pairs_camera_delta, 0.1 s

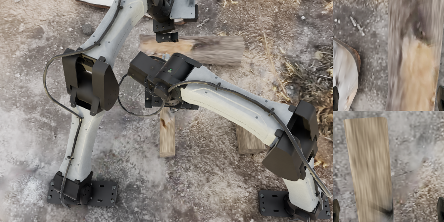R 18 -34 706, 5 9 99, 100 5 -5, 97. L 27 -276 766, 43 4 90, 2 100 -6, 98. Camera 768, 0 -34 -94

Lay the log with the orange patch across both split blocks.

R: position x=+40 y=+8 z=-20 rotation rx=+0.2 ry=-0.4 rz=-0.7 grip=+1 | L: position x=-3 y=+24 z=+30 rotation rx=-4.3 ry=-4.8 rz=+3.6
